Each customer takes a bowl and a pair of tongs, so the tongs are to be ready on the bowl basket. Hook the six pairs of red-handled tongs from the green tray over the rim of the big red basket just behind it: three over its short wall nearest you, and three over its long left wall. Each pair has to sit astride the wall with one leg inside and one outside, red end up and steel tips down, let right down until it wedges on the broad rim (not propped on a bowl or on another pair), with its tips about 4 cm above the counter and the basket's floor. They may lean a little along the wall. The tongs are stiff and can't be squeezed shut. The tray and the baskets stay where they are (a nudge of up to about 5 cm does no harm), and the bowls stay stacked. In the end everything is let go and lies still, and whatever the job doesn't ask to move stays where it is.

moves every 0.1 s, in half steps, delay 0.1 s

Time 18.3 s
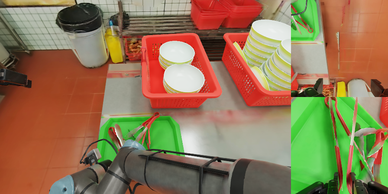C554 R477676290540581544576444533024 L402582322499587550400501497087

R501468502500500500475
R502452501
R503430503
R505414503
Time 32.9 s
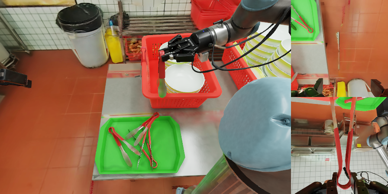C554 R512582357406524477523497403029 L402582322499587550400501497087

R497628497
R497650497
R499652498
R499652498
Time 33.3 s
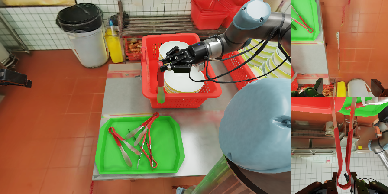C554 R512596356405524478522498402029 L402582322499587550400501497087

R499634498
R499616498
R499592498
R500574500
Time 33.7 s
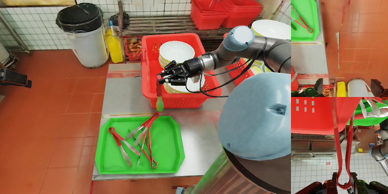C554 R512612356405524479522498402029 L402582322499587550400501497087

R500554500
R500538500
R500524500
R500514500
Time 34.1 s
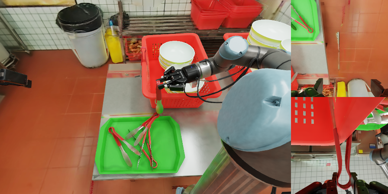C554 R512619356405524479521498402029 L402582322499587550400501497087

R500506500
R498504501
R498502501
R498500501
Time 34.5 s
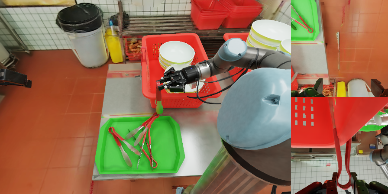C554 R512621356405524479521498402029 L402582322499587550400501497087

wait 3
R499486498
R500474500
R500436500
R500400500
R502360499
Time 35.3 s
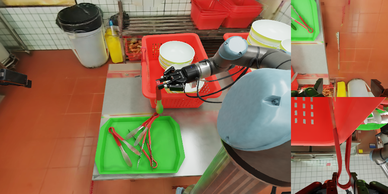C554 R512618356405524479521497402029 L402582322499587550400501497087

R506330498
R537328499500500494490
R568332498502500491490
R617374500502500485490
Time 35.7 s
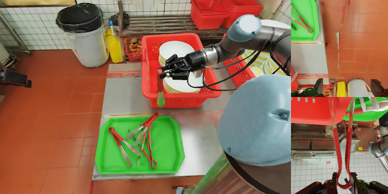C554 R513600356405525478521497402029 L402582322499587550400501497087

R652414500501500481490
R680450500502500479490
R697474501501500477490
R705498501501500477490
